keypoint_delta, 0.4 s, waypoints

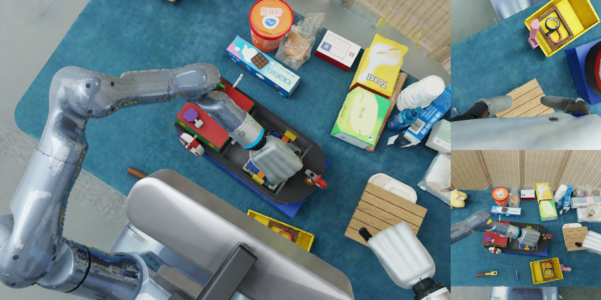R 311 844 -65, -14 99 -10, -56 0 83, 37, tips -16 99 120, -28 132 136, -31 81 85, -49 78 81, -63 79 64. L 115 938 142, -8 98 17, 57 19 -80, 23, tips 14 100 116, 36 122 134, 29 80 71, 47 78 67, 63 84 55. Camera 1083, 0 99 17, 100 0 0

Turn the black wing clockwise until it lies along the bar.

R500500500503500496497500504i500499500r500500500 L507500506493501489479499490i500499500
